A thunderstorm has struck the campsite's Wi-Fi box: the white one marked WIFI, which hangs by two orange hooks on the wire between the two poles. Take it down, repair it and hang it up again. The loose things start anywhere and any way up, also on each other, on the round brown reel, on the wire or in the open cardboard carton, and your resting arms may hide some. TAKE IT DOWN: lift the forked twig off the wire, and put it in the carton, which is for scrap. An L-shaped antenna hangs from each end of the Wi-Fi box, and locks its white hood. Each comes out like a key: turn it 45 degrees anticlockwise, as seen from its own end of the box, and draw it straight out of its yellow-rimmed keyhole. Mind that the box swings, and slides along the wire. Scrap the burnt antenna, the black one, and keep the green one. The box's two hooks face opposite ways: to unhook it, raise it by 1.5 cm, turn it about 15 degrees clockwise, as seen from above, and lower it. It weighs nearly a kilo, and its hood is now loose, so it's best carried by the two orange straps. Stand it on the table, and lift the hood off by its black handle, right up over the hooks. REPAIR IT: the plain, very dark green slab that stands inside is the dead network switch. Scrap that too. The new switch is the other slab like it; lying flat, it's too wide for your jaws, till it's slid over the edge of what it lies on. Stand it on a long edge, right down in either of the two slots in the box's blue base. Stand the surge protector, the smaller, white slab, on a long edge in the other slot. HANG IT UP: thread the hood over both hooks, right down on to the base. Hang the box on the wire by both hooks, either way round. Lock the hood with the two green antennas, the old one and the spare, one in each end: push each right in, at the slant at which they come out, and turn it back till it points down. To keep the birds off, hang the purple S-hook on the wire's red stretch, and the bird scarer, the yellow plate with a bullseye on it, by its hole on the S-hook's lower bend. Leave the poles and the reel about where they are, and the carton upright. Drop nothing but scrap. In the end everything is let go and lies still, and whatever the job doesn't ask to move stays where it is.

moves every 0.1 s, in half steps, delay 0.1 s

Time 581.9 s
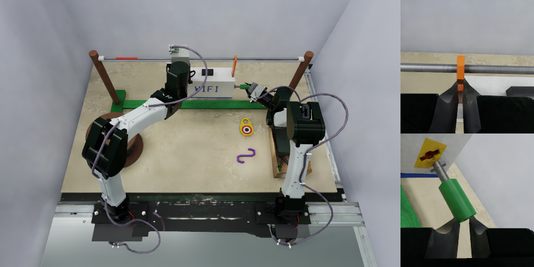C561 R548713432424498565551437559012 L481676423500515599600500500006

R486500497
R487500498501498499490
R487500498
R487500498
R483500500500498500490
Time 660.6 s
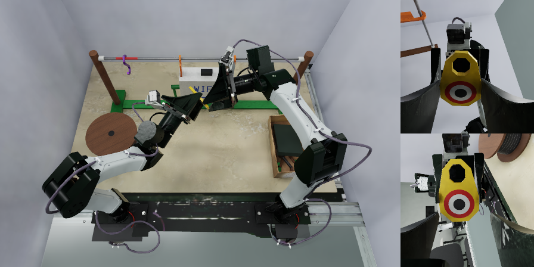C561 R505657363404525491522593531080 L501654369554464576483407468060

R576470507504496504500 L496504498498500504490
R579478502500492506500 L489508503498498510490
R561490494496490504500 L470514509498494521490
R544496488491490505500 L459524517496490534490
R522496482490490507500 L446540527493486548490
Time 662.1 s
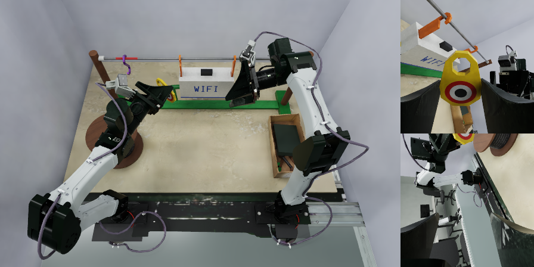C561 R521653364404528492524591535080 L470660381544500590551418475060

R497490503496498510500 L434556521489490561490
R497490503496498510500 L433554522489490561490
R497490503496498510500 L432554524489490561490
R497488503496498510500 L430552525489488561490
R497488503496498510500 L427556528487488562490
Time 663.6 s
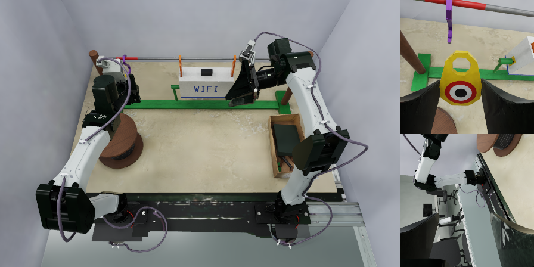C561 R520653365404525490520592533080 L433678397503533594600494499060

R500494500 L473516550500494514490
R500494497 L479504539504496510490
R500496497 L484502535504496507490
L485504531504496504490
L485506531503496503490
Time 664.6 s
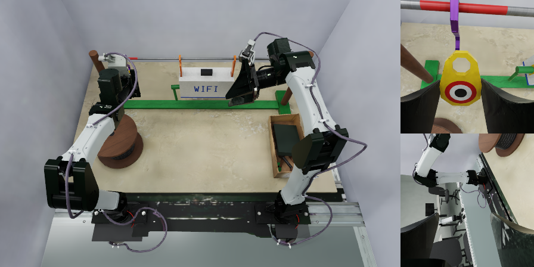C561 R520652365403524490519593533080 L431682407500534594600499500060

L487504515
L487502512
L487502512
L488502511
L488504511
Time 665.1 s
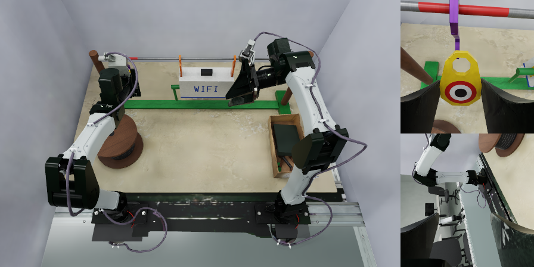C561 R520652365403524490519593533080 L431682407500533594600499501060

L488504511
L487506510
L487506510
L488506511
L487506510
L488506511
L488506511
L487506510
L487506510
L487506510
L488506511
L488506511
L491506508
L493502507
L493502504
L494502506
L491502505
L491502505
L494502506
L494502506
L494502506
L494502506
L494502506
L494502506
L494502503
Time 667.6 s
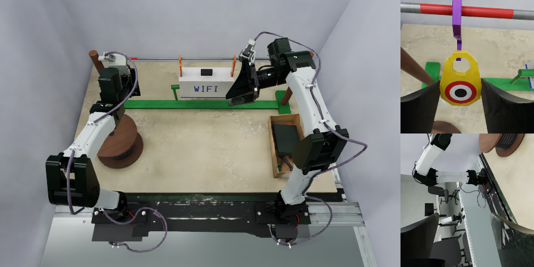C561 R520652365403524490519592533080 L431682408499533594600500501060

L496500501
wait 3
L499502501
L498504504
L496508510
L495510515501498501490
L495514518
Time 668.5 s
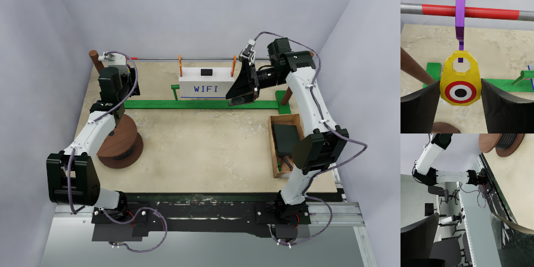C561 R520652365403524490519592533080 L430683410498533594600500502060

L497514520
L498516521504500502490
L497516520
L500516520510500502490
L498518518514500500490
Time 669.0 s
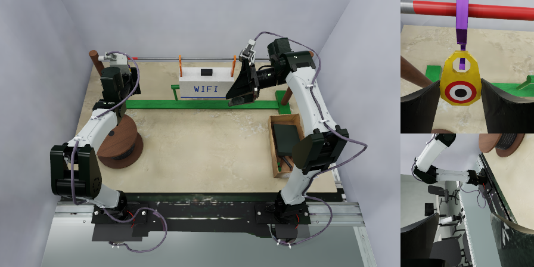C561 R520652365403524490519592533080 L429686414497532595600501502060

L500522517523500501490
L498530513525500501490
L500532511528500501490
L500520511531500501490
L498508510535500499490
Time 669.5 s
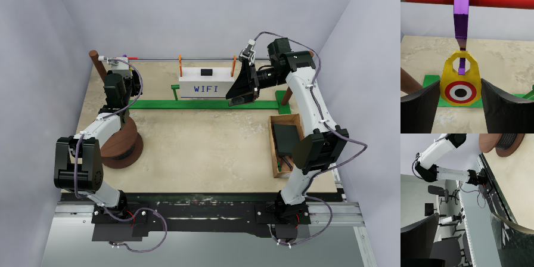C561 R520652365403524490519592533080 L429690418497518598600501503060

L500502508537500501490
L500502506537500501490
L500502503534500501490
L499502499528500501490
L500500494521500499490
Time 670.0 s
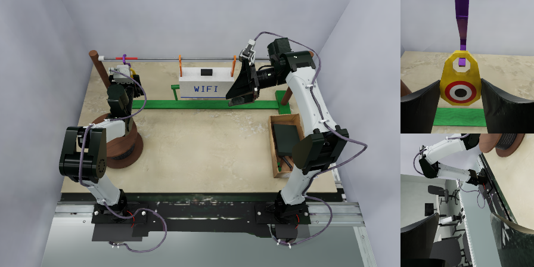C561 R520652365403524490519592533080 L429691421497498600600501503060

L500502492514502500490
L500504489506502500490
L500514489
L502522487
L502524487
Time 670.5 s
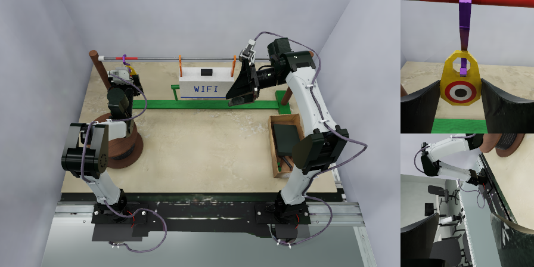C561 R520652365403524490519592533080 L429687422497489599600500503060

L505526487494502500490
L502526487494502500490
L505526487493502501490
L505530487493502501490
L505530487493502501490
L505530487493502501490
L505530487492502500490
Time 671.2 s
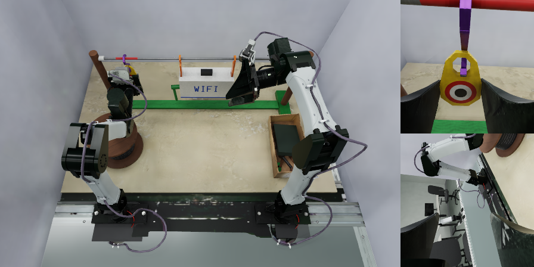C561 R520652365403524490519592533080 L429687422497488599600500503060

L505532487492502500490
L505532487492502500490
L505532487492502500490
L505532487492502500490
L505532487492502500490
L503528489492502500490
L503516494
L503506497
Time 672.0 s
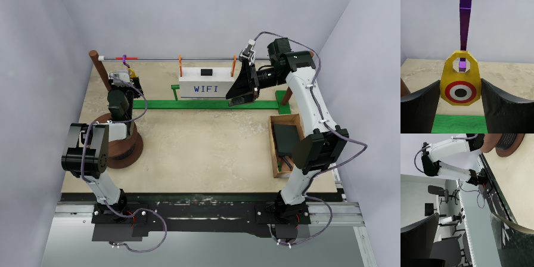C561 R520652365403524490519592533080 L428690420497491600600501503060

L504504499
L504504499
L504504499
L503504497
L503504497
L503506497
L501506499
L501508499
L501510499
L499510499500500500490
L499510499
L500510500500500500525
L500506500500500500525
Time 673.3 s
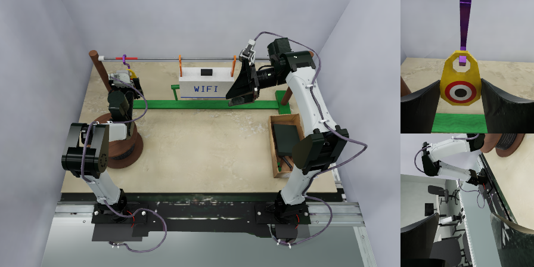C561 R520652365403524490519592533080 L428691420497491600600501503060

L500506500500500500524
L500506500
L500508500
L500510500
L500510500
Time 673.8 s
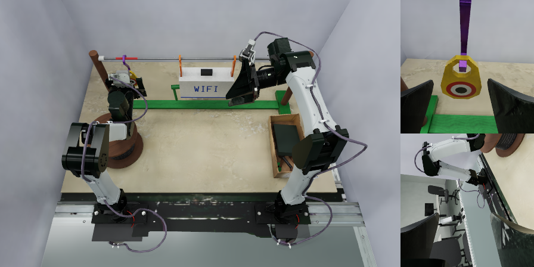C561 R520652365403524490519592533080 L428690420497490599600501503084

L500510494
L502510487
L502512470
L502506459
L503488445
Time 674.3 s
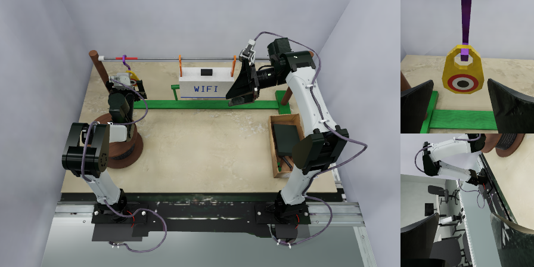C561 R520652365403524490519592533080 L428696417497495600600501503084

L506464442507500499500
L504452452510500499500
L502454462508500500500
L505470468
L505482470
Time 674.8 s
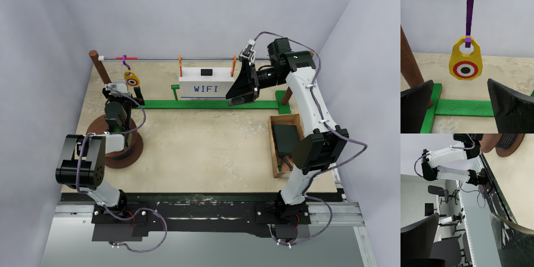C561 R520652365403524490519592533080 L428690409496490599600501504084

L508488473
L508490476
L508496482
L506496480
L506492478
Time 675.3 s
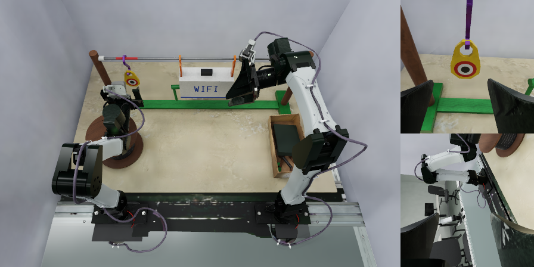C561 R520652365403524490519592533080 L428688405496490599600501504084

L506494480
L506496486
L506502492
L506508494
L506508494
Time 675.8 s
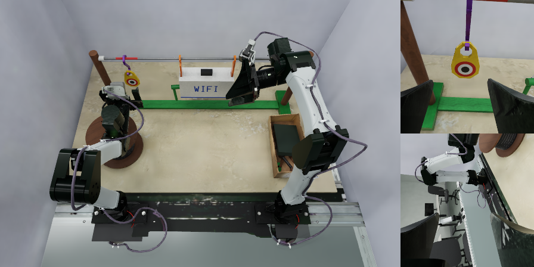C561 R520652365403524490519592533080 L428686403496490599600500504084

L506506494
L506504494
L506504494
L506504494
L506504494
L506502494
L506504494
L506502494
L506502494
L506502494
L506502494
L506502494
L506502494
L503500497
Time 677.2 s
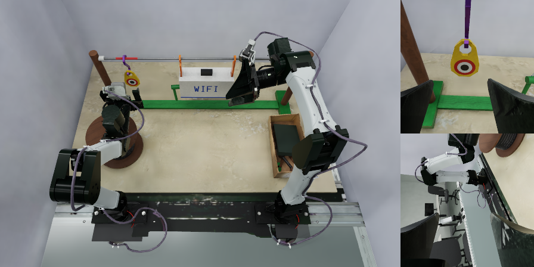C561 R520652365403524490519592533080 L428687403497491600600501503084

L501500499
hold
hold
hold
hold
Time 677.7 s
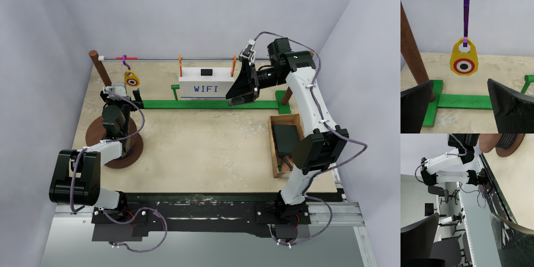C561 R520652365403524490519592533080 L429687403497492600600501504084

hold
hold
hold
hold
hold
